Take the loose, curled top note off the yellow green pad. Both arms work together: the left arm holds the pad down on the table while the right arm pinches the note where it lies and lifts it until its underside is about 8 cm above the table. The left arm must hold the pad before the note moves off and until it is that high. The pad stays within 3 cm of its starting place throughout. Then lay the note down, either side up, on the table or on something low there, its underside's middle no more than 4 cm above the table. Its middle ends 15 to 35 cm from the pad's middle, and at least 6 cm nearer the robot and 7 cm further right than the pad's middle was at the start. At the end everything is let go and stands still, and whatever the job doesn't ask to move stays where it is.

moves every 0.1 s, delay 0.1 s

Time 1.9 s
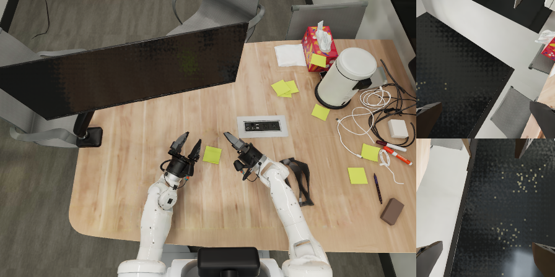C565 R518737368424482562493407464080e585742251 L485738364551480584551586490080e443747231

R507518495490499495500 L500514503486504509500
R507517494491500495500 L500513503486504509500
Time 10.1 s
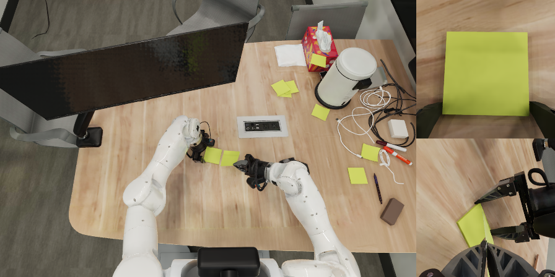C565 R529761341429559538457421543000e603732243 L497790365531595493478500402079e447713297

R518518470 L497484501e489491503
R517519471 L497483503e488489504
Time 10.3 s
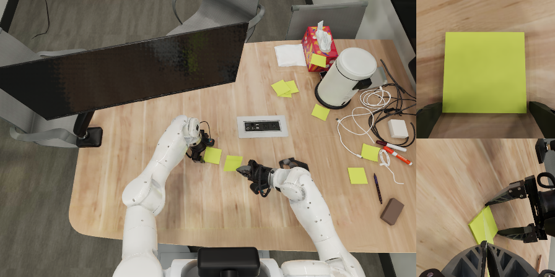C565 R533764334429559538457421543000e606730235 L496786364532594492478499402079e445711298

R515524473 L495484503
R513527476 L497483502
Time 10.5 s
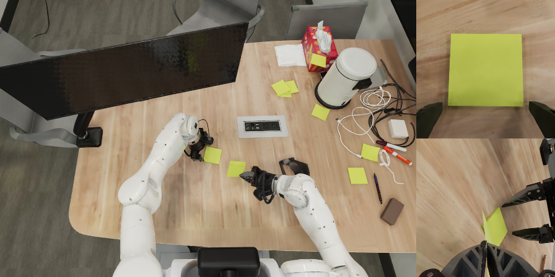C565 R535767331429559538457421543000e607729231 L495784365531595493478500402079e443710298

R512527478 L498483502
R508518487 L500489502
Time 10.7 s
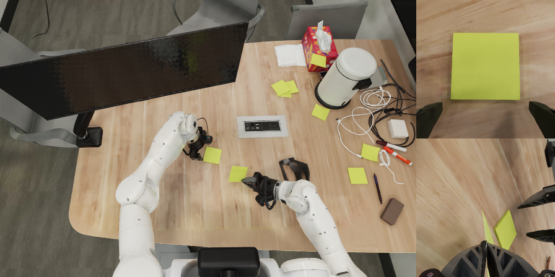C565 R538772326429560538457421543000e607728227 L494781365531595493478500402079e442709298

R505517492 L500489502
R504516495 L499488501e492489503
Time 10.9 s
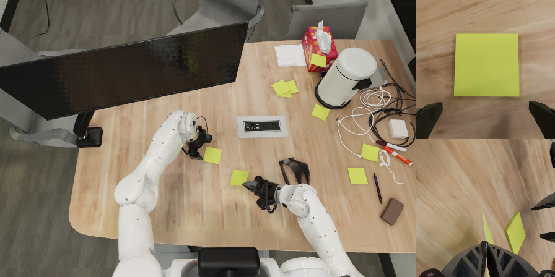C565 R538774326429560538456421543000e607728225 L494780365531595492478499402079e441708299

R503517495 L499487502e491487504
R502514495 L496490502
